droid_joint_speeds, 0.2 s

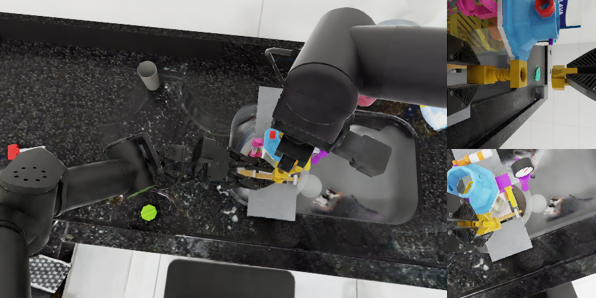R joints -112 -17 113 -98 58 -72 18, 360 -60 223, -1 -2 -100, -94 35 0, 6. L joints -51 34 -105 -65 52 -38 -34, 360 -41 84, -1 -97 -26, -100 1 0, 25. Camera 160 48 884, 31 4 -95, 12 -99 0

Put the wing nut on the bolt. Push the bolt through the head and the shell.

[0.05, 0.06, 0.00, 0.05, 0.06, 0.01, -0.02, 1.00, 0.00, 0.01, 0.00, -0.01, 0.00, 0.00, 0.00, 0.91]
